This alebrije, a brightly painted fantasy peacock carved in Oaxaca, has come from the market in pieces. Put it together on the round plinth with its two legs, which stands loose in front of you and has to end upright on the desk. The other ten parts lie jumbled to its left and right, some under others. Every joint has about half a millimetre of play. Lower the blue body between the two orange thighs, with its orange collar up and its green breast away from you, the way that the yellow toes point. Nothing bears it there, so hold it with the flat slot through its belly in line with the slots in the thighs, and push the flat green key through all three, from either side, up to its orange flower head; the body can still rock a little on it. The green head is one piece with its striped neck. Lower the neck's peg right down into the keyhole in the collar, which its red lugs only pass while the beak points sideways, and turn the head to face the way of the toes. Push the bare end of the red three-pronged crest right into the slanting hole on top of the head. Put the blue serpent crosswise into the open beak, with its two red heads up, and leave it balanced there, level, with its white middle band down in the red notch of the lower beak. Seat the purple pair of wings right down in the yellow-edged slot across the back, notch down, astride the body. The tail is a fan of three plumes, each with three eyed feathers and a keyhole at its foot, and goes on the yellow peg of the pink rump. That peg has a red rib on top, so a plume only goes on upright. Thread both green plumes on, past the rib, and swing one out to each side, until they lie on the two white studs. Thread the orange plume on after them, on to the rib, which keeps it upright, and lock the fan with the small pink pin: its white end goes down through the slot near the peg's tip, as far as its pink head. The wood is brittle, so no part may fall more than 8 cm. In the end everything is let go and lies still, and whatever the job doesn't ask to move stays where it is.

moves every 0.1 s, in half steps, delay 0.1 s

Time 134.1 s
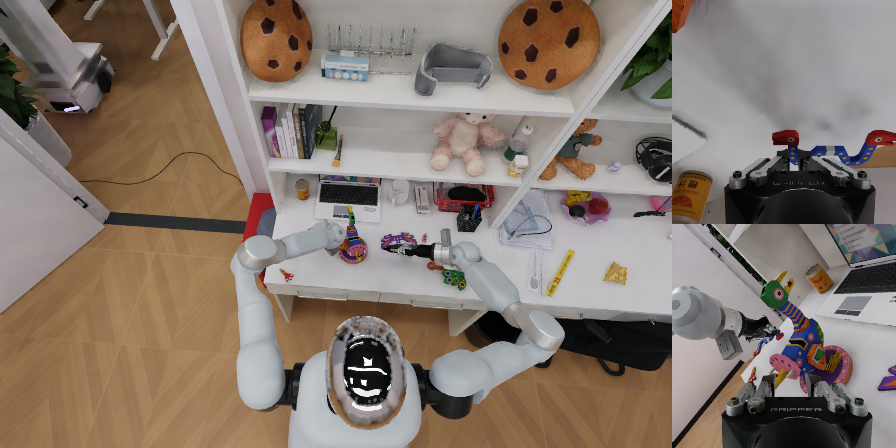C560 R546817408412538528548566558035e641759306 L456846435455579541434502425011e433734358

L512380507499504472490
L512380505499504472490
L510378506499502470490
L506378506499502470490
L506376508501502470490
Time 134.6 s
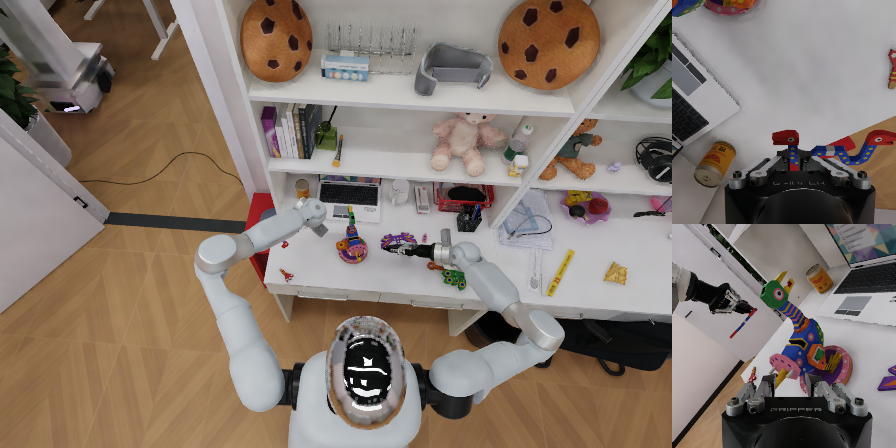C560 R546817408412538528548566558035e641759306 L458818434478590538435516426011e412720349

L506378508503500470490
L504378508503498470490
L504376508503498470490
L506382510502496466490
L509392512502494464490
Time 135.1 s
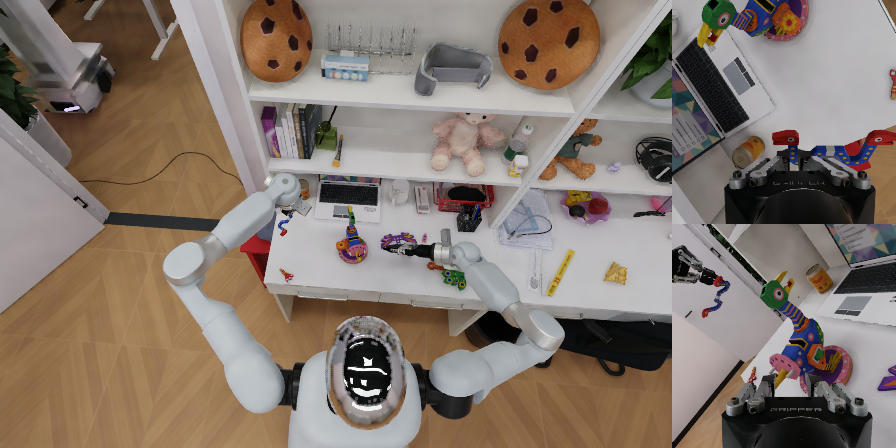C560 R546817408412538528548566558035e641759306 L460789434504593537442533425011e399714339

L513416515504490464490
L519434517504490462490
L523454515502490462490
L523464517504488464490
L527470517504486466490
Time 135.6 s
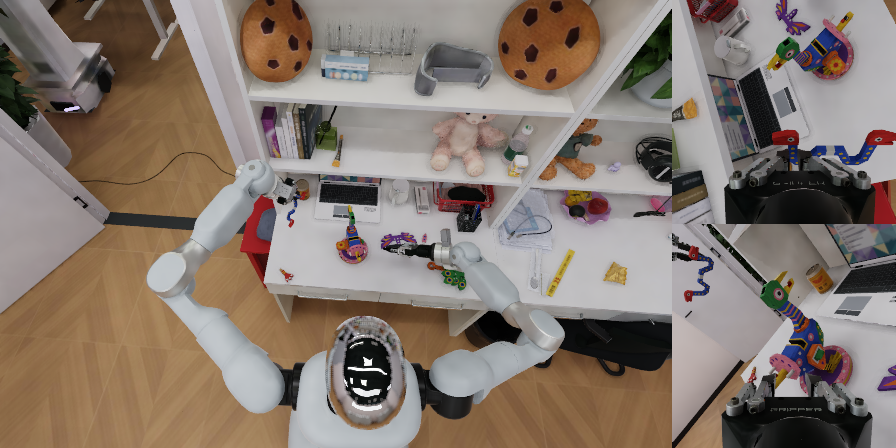C560 R546817408412538528548566558035e641759306 L466772437532586539463550422011e392716332

L529474513502486466490
L531480513504484464490
L529484515504482466490
L531488513503482468490
L535486512503482468490
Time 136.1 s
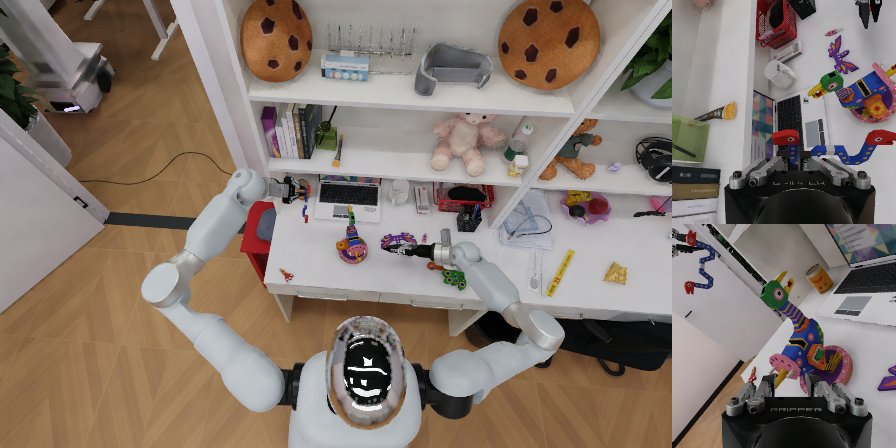C560 R546817408412538528548566558035e641759306 L474768440552571548494559419011e388723328

L533490513503480468490
L533490513503480468490
L533492511503478470490e493542488
L533492511503476472490e496542492
L536492508501476472490
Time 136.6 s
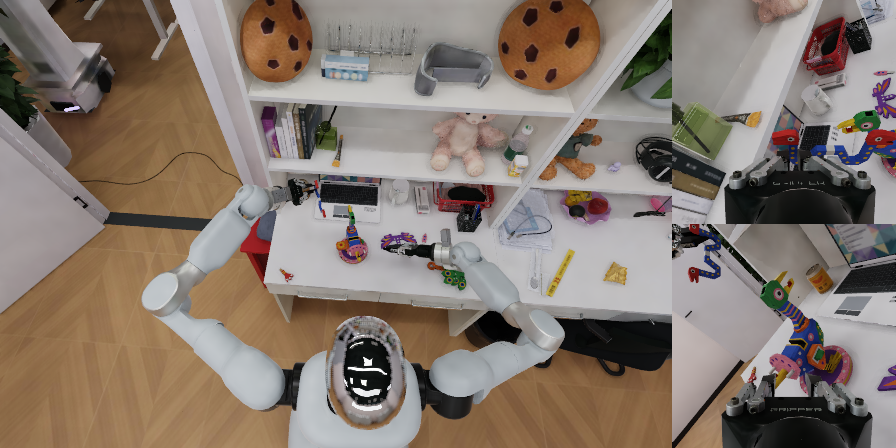C560 R546817408412538528548566558035e641759306 L482767444559554560527557422011e385732325

L534492508501476474490
L532494509499474476490
L536496508499474474490
L534496508499474476490
L530502507497472478490
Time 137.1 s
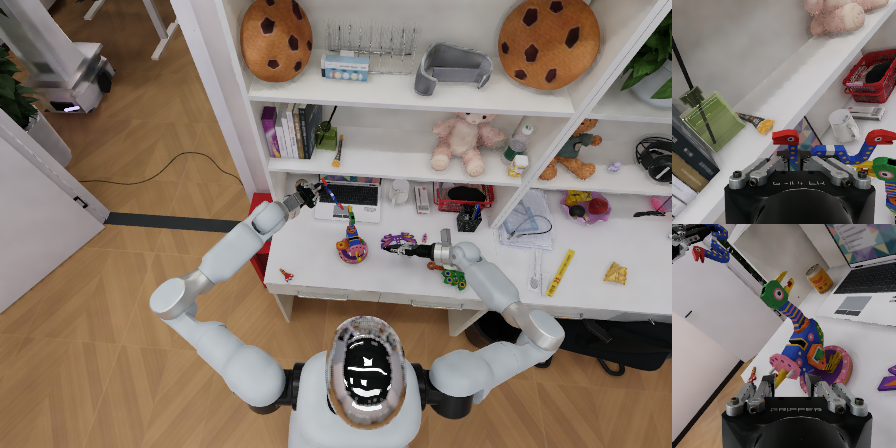C560 R546817408412538528548566558035e641759306 L490767448553541574559545433011e387741325

L530500507497470478490
L530504507495470478490
L528506507495472480490e529520529
L524508507495470480490e531512531
L520512507493468484490
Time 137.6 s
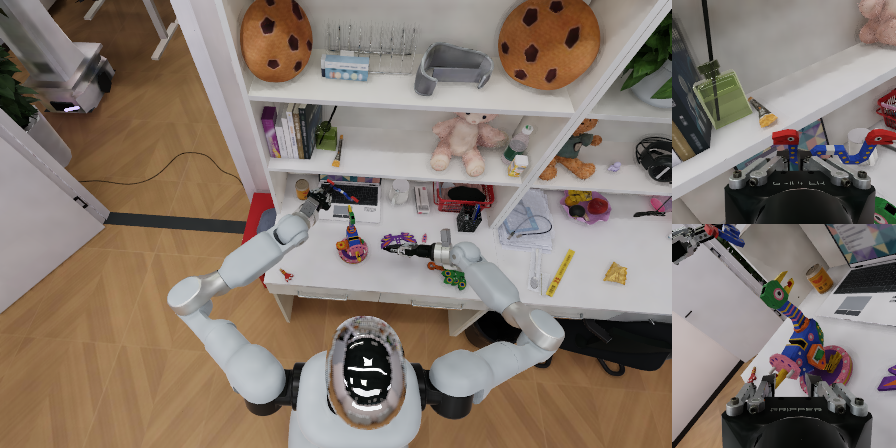C560 R546817408412538528548566558035e641759306 L496771451537536585583527452011e394751331

L522518503489470486490
L516520503489470484490
L508522508489468484490e550514536
L504534508485466489490e552506538
L502532508486468491490
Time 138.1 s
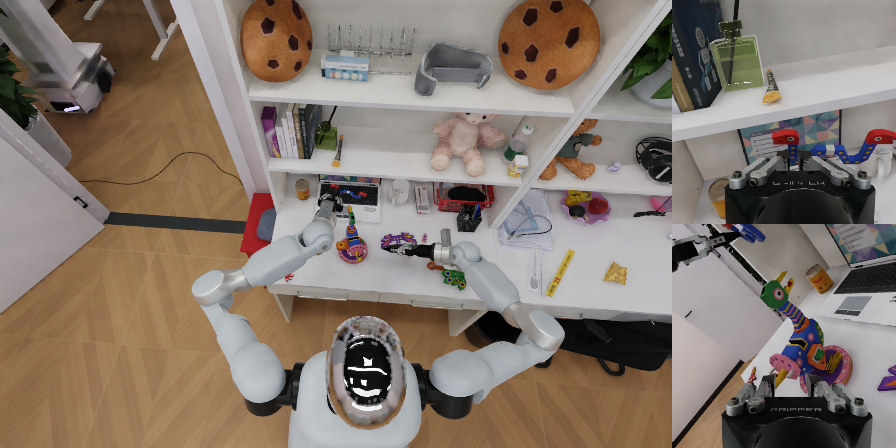C560 R546817408412538528548566558035e641759306 L499779451516543589597510477011e407758339

L502540506486468491490
L494546506484466491490
L496552504482468493490e561510527
L492550504482468495490e559504527
L494524506490482498490
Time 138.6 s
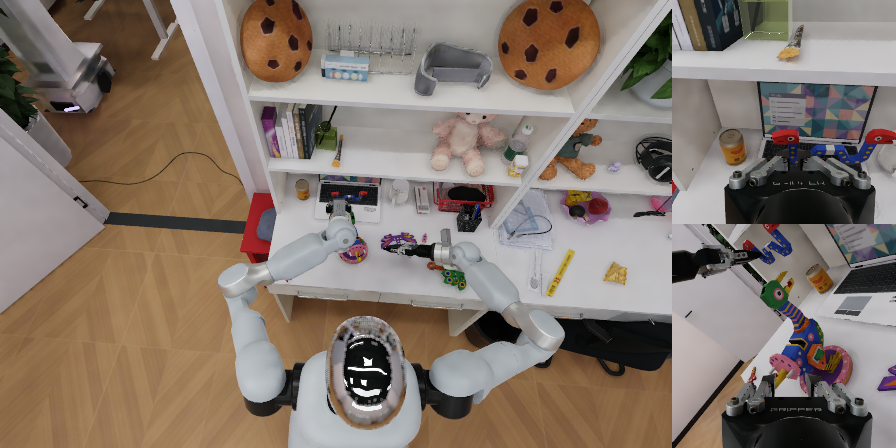C560 R546817408412538528548566558035e641759306 L499793451494557582600501506011e422763346

L496520506492488498490
L492526504492484498490
L500528500492486496490
L496522500494488498490
L494508504496492500490e506484510
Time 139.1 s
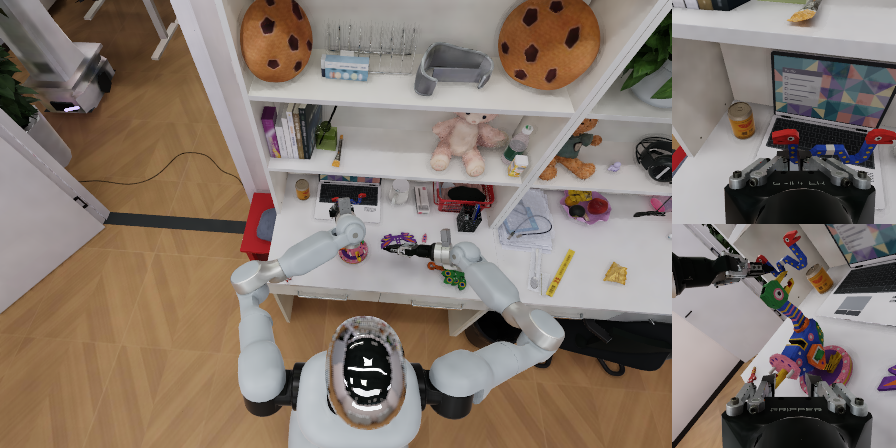C560 R546817408412538528548566558035e641759306 L499801451486564576598500518011e430765348

L498506502e498480508
L496500506
L496508502
L498508500
L498508500
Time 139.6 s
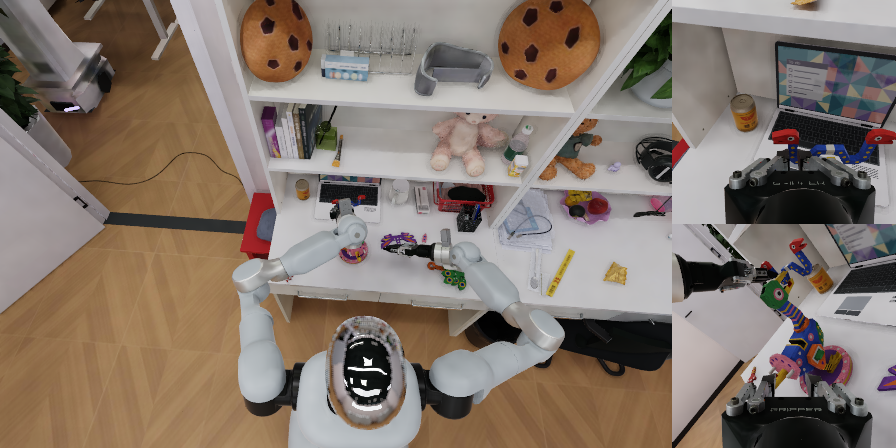C560 R546817408412538528548566558035e641759306 L499805450484565574598501520011e431764349

L498504502e494486504
Le494482506
L496490506
L496490506
L496492506
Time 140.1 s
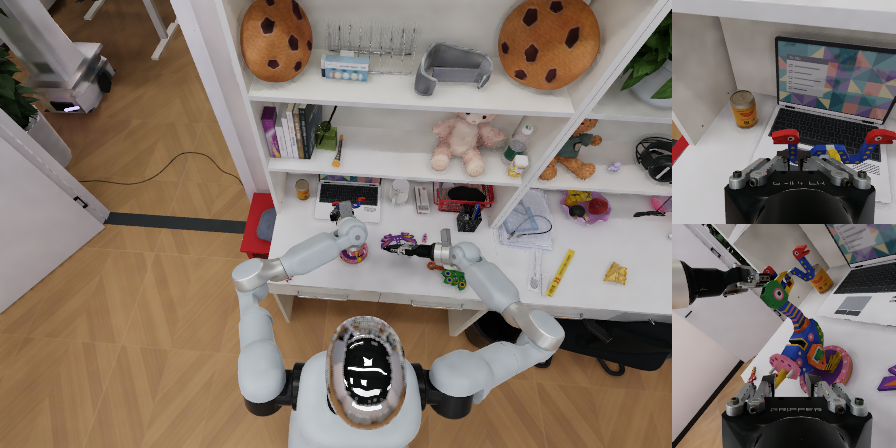C560 R546817408412538528548566558035e641759306 L499808450484565574598501520011e430763350

L498490504
L498494504
L500496502
hold
hold
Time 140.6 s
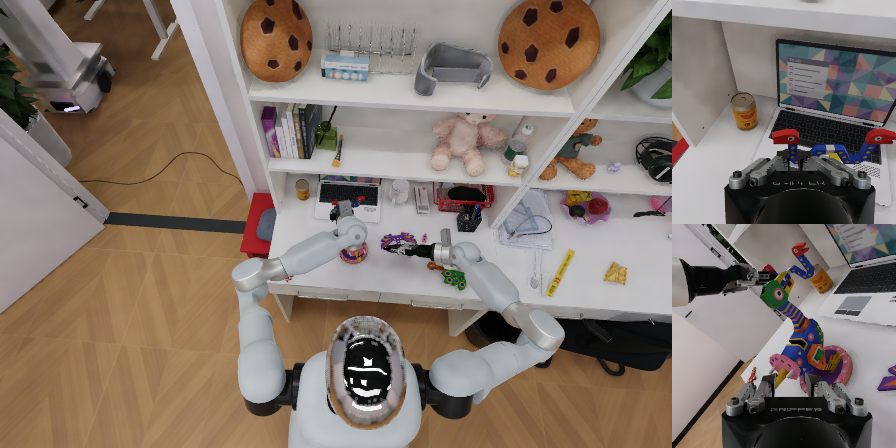C560 R546817408412538528548566558035e641759306 L499807450484565574598501521011e430762350

hold
hold
L502502498
L502506498
L502506498
L502504500
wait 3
L502502498
hold
L502500496
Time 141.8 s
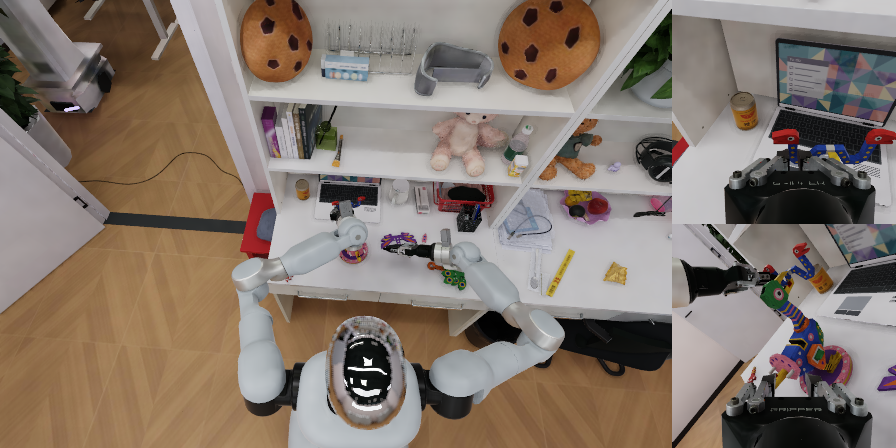C560 R546817408412538528548566558035e641759306 L499807450484565574598501521011e431762350

L502500494
L502500492e492484504
L500500490e490482504
L500496492
L501498488
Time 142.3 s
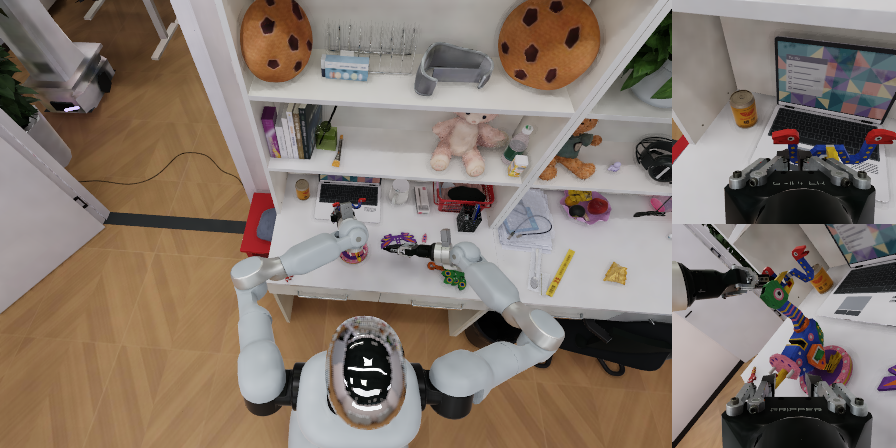C560 R546817408412538528548566558035e641759306 L500807449484565574598501520011e430761350

L500500492
L500502496
L498502498
L498502498e494492502
L498502498e494492502
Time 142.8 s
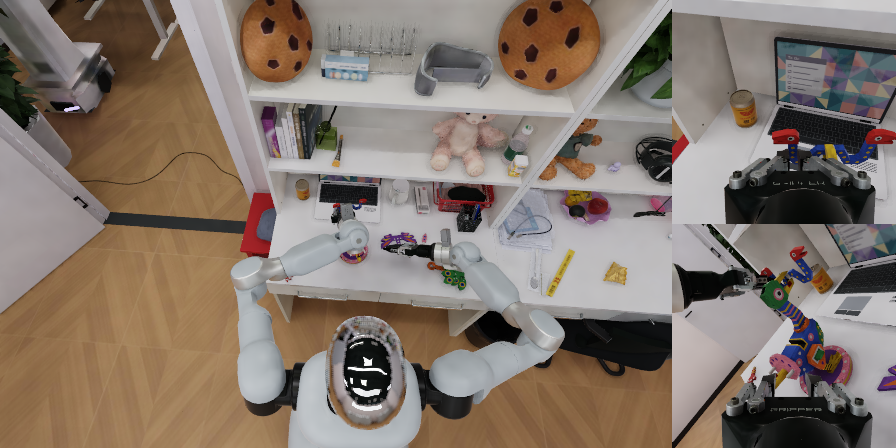C560 R546817408412538528548566558035e641759306 L500807447484565574598501520011e430761350

hold
hold
hold
L500500496
L502500492
L501502488
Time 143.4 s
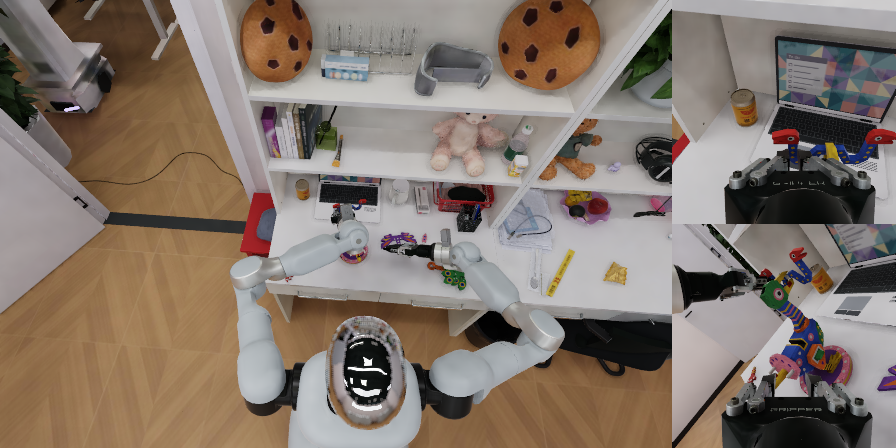C560 R546817408412538528548566558035e641759306 L500807447484565574598501520011e429760351

L503504486
L503504484e492484504
L503504484e492478506
L500498492
L500504496
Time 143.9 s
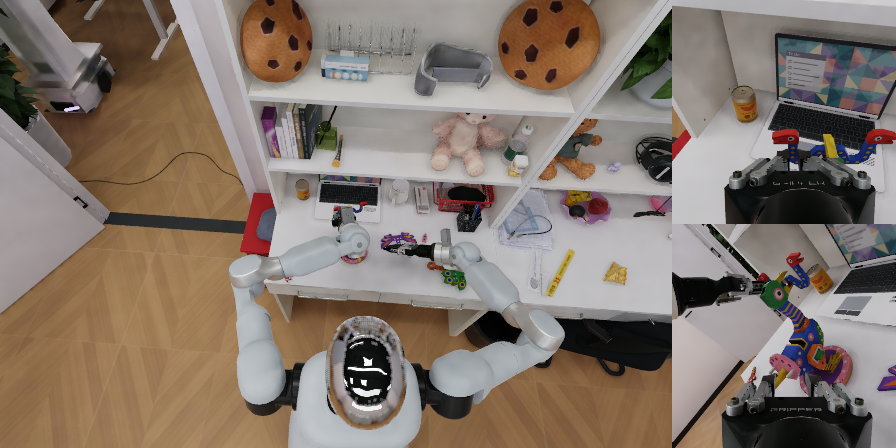C560 R546817408412538528548566558035e641759306 L501807444484565574598500520011e428757351

L498506500
L498508500e496482504
L498510500e496478506
L496508500
L498508500
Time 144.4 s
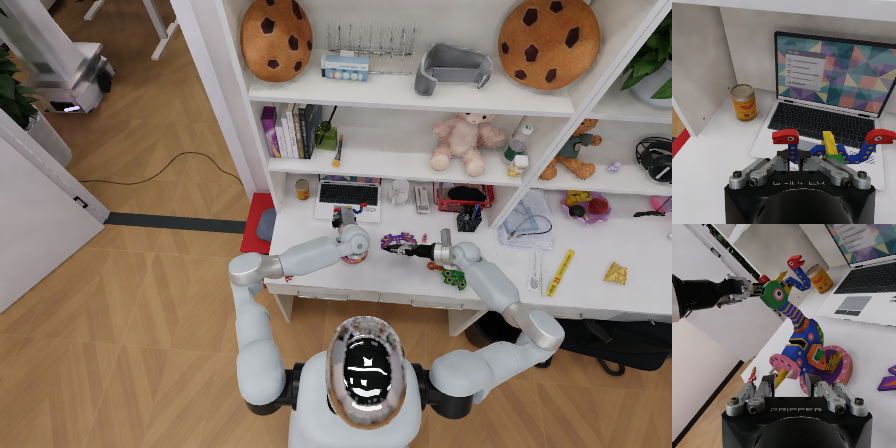C560 R546817408412538528548566558035e641759306 L501808444484565575598500520011e428755352

L498508500
L498508498e498486504
L500506498e498486504
L498506498
L498506498
